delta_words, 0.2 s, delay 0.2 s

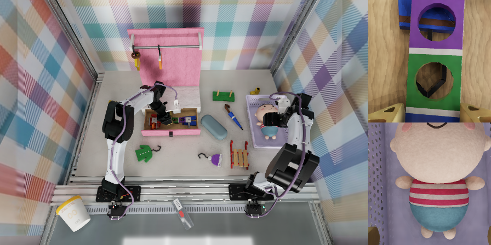R 435 807 468, 5 89 45, 100 -3 -4, 78. L -80 917 545, 46 88 -10, 9 -15 -98, 37. Camera 954, 0 87 50, 100 1 0

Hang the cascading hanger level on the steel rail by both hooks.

R left 35 up 38 away 5 tipaway 7 tipleft 14 close 1 L right 4 up 75 near 8 tipaway 1 ccw 1 tipright 3 close 37
